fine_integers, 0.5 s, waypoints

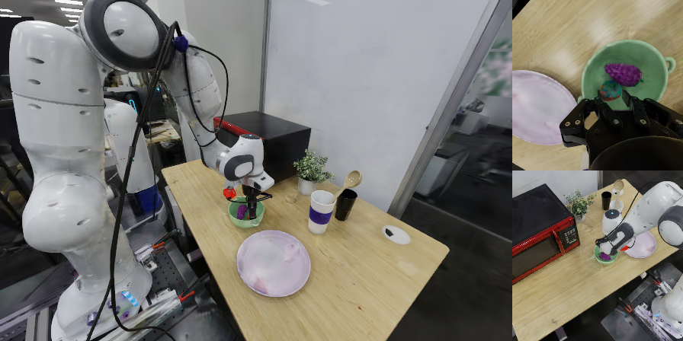R 468 -22 34, 0 0 -100, 66 75 0, 52. Camera 67 -484 606, 58 64 -51, 74 -68 0
46790,-2223,3406,-11118,-29369,54,5179

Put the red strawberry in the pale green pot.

46743,-1921,3481,-11165,-29363,32,5181
